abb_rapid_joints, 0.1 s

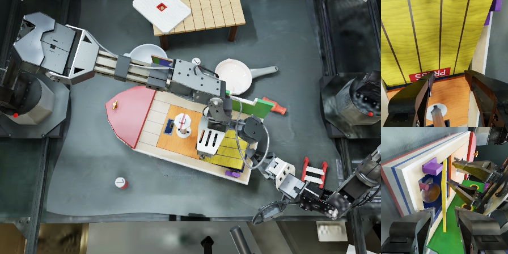R joints 57 19 32 -70 77 43, -161 -139 101, 58 71 -40, 13 40 91, 27. L joints -8 37 -22 -16 72 11, -131 -33 75, -27 -2 -96, -93 28 25, 41. Camera -313 20 825, 30 -1 -95, 0 -100 1
T_ROB_R: MoveAbsJ [57.3,19.4,32.3,-70.1,76.5,43.4], vmax, fine, tool0;
T_ROB_R: g_MoveTo 27.2;
T_ROB_L: MoveAbsJ [-8.0,37.0,-21.7,-15.8,72.2,10.7], vmax, fine, tool0;
T_ROB_L: g_MoveTo 41.4;

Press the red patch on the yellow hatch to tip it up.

T_ROB_R: MoveAbsJ [55.9,20.7,32.6,-71.8,75.7,44.7], vmax, fine, tool0;
T_ROB_R: g_MoveTo 26.1;
T_ROB_L: MoveAbsJ [-8.1,36.4,-21.2,-15.8,71.8,10.6], vmax, fine, tool0;
T_ROB_L: g_MoveTo 42.2;
